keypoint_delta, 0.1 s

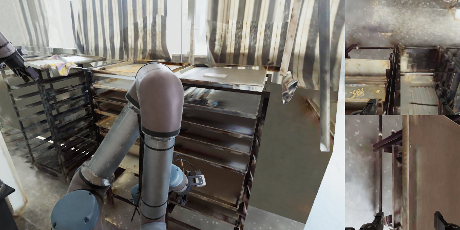R 72 704 718, 27 79 56, 34 -62 71, 75. L -721 255 1015, 18 89 42, -90 -2 43, 87. Camera 1372, 0 40 92, 100 1 0

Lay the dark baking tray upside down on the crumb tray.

R497534494521478544507464514
